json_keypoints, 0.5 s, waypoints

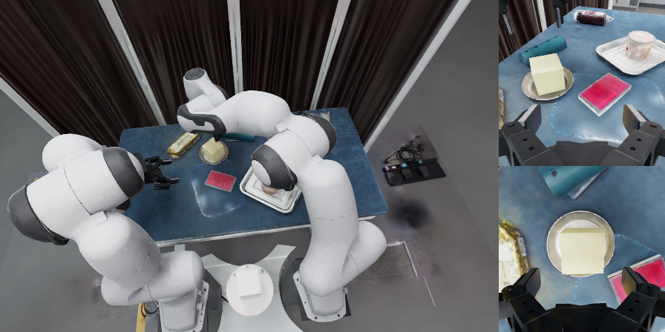R 587 118 159, -1 -1 -100, -74 -67 1, 85. L 427 268 151, 32 -80 -50, -93 -37 0, 85. Camera -118 -2 1110, 49 -3 -87, -10 -100 -2
{"right": {"points": [588.1, 118.3, 279.3, 626.0, 152.7, 158.8, 548.0, 82.6, 159.8]}, "left": {"points": [388.1, 364.3, 211.2, 378.3, 248.6, 150.8, 475.4, 287.8, 150.6]}}

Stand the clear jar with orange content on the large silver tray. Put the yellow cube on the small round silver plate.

{"done": true}
